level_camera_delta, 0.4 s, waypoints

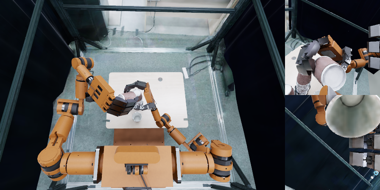R -72 967 287, -90 21 -39, 34 -26 -91, 55, tips -129 -46 138, -171 -123 124, -132 -140 129, -107 -165 117. L -133 851 266, 40 79 46, 91 -41 -9, 98, tips -131 48 138, -190 157 120, -165 186 119, -137 210 108. Camera 1463, 1 95 32, 100 -2 0

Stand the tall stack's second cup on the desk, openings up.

R422589489507501456499t500500500m499499500r500500500 L500500500500500500499t500501500i499500500m499500500r500500500
